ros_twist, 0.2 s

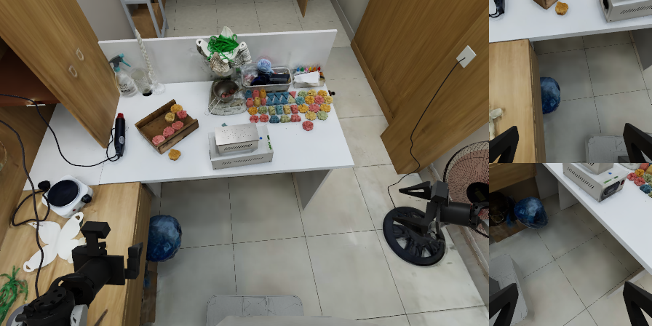R 396 -385 291, 39 73 -57, 88 -47 1, 89. L 273 354 334, 66 -3 -75, -5 -100 0, 89. Base. Head 0 60. Camera 160 59 942, 50 0 -87, 0 -100 0

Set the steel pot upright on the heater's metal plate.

right_twist: {linear: {x: 0.000, y: 0.000, z: 0.000}, angular: {x: 0.00, y: 0.00, z: 0.00}}
right_gripper: {position: 0.089}
left_twist: {linear: {x: 0.000, y: 0.000, z: 0.000}, angular: {x: 0.00, y: 0.00, z: 0.00}}
left_gripper: {position: 0.089}
cmd_vel: {linear: {x: 0.050, y: 0.007}, angular: {z: -0.02}}
head: {pan: 0.00, tilt: 0.00}
